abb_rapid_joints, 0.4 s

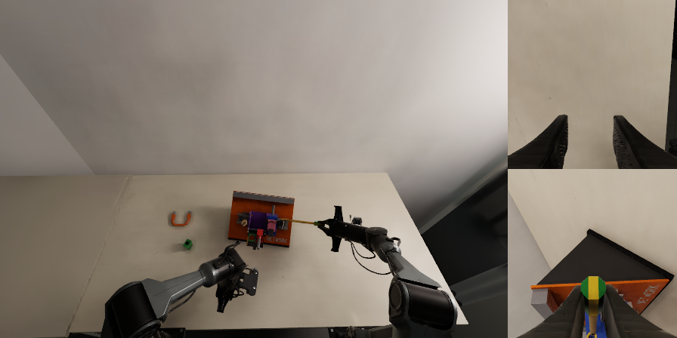R joints -11 92 -46 71 41 18, 369 -255 138, 57 49 -66, -79 10 -61, 16. L joints -52 95 -54 0 63 49, 151 108 79, -7 15 -99, -98 18 10, 35. Camera -52 34 926, 67 -2 -74, -1 -100 2
T_ROB_R: MoveAbsJ [-11.4,91.7,-46.1,71.1,40.9,17.9], vmax, fine, tool0;
T_ROB_R: g_MoveTo 15.8;
T_ROB_L: MoveAbsJ [-52.2,95.1,-53.7,-0.5,63.0,49.2], vmax, fine, tool0;
T_ROB_L: g_MoveTo 35.3;

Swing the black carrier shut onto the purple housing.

T_ROB_R: MoveAbsJ [-11.5,91.2,-45.7,71.4,41.1,18.1], vmax, fine, tool0;
T_ROB_R: g_MoveTo 0.0;
T_ROB_L: MoveAbsJ [-66.2,99.2,-50.0,23.6,61.9,60.1], vmax, fine, tool0;
T_ROB_L: g_MoveTo 33.1;
